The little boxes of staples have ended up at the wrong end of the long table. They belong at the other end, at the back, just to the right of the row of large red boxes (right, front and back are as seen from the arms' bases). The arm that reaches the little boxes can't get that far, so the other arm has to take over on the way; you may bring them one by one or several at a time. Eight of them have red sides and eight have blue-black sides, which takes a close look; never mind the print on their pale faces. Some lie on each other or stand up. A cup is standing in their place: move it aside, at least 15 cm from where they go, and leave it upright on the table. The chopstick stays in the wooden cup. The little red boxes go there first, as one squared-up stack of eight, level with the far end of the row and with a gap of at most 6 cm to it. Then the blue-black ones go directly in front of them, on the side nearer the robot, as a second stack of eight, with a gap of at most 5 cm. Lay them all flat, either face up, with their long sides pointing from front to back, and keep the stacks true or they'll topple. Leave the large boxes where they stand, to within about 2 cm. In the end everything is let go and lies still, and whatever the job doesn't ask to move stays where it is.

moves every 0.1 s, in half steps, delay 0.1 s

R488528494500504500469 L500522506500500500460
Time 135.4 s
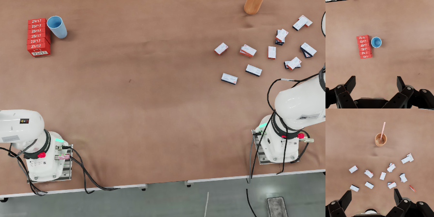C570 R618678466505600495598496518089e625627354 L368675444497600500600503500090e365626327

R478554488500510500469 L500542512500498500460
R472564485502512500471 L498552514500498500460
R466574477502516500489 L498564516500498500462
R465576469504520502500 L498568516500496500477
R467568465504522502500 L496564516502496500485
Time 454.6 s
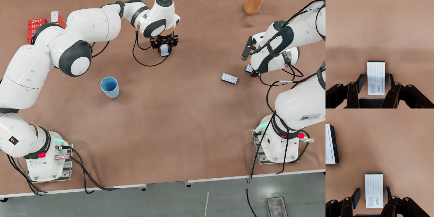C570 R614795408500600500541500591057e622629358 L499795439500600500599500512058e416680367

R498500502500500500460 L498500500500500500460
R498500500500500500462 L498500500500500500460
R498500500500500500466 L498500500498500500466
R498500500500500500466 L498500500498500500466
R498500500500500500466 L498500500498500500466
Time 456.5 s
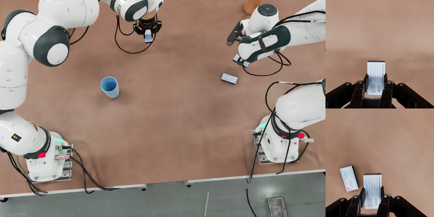C570 R593777412501600501555499583035e621624339 L478775446498600502599502515035e404661365

R424464500498520502490 L413472464496504494490
R424468502498520502490 L419478466496504492490
R418474502498520502490 L413480470496504492490
R412480502496520502490 L407480472498504492490
R416486502494518502490 L413482472498504494490
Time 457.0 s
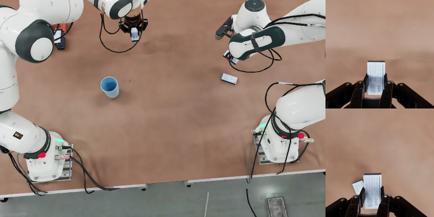C570 R580771414501600502565498576035e619624337 L462771446497600501599503514035e396652362

R414494504494518502490 L411484472498504494490
R412498506494518502490 L409484472498504494490
R418500508494516500490 L415486474498504492490
R414502508494516498490 L411488476498502492490
R412502510496516498490 L408488478500502494490
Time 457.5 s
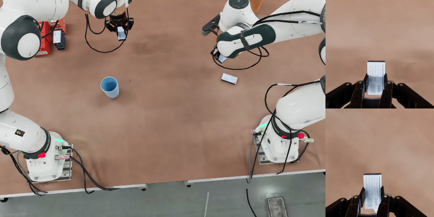C570 R564769415499600502574499567035e616625342 L445770447497600500599503514035e388646360

R418500510496516498490 L414488478500502494490
R416502510496516498490 L411488476500502494490
R414504510496516498490 L411486476500502494490
R418504510496516498490 L417486476500502494490
R414508510496516498490 L414486478500502492490
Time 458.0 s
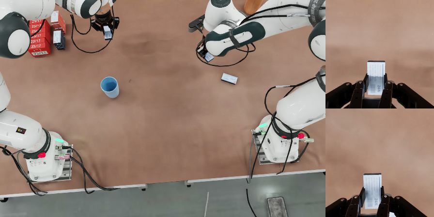C570 R549770417500600502581499558035e611628351 L428770448497600500599503514035e382643358

R412510510496516498490 L412486478500504492490
R416510508496514498490 L418488478502504494490
R414514510496516500490 L414488478502502494490
R412516510498516498490 L414488478502502494490
R420514512498514498490 L422488478502502494490
